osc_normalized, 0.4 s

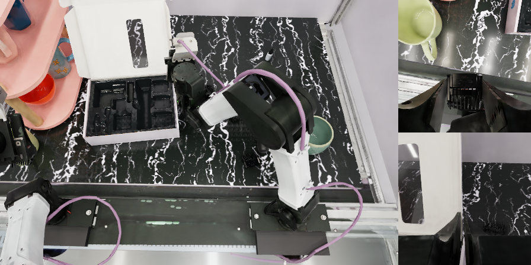R 439 17 138, 96 27 -1, 27 -96 -12, 2. L 117 352 167, 56 11 -82, 19 -98 0, 45. Camera -103 -67 724, 45 0 -90, 2 -100 1

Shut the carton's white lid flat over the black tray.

[-0.046, 0.000, -0.016, 0.014, -0.175, 0.006, 1.00, 0.000, 0.000, 0.000, 0.000, 0.000, 0.000, 1.00]
